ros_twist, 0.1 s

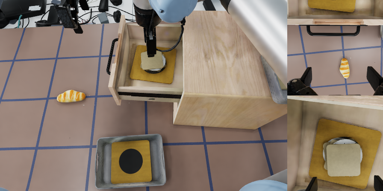R 589 -29 314, 0 0 -100, -100 -7 0, 89. L 598 161 424, 0 0 -100, -100 10 0, 88. Camera 175 -26 807, 42 4 -91, -2 -100 -5

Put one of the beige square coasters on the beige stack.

right_twist: {linear: {x: 0.006, y: -0.010, z: -0.123}, angular: {x: 0.00, y: 0.00, z: 0.00}}
right_gripper: {position: 0.089}
left_twist: {linear: {x: 0.000, y: 0.000, z: 0.000}, angular: {x: 0.00, y: 0.00, z: 0.00}}
left_gripper: {position: 0.089}
